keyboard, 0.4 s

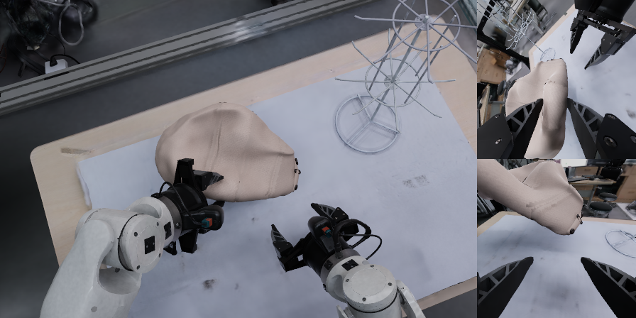R 104 1045 306, -40 59 71, 87 1 49, 82. L -37 945 330, 50 71 49, 1 56 -83, 39. Camera 1154, 0 93 38, 100 0 0

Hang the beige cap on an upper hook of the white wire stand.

L> d26 r87 s7 x39
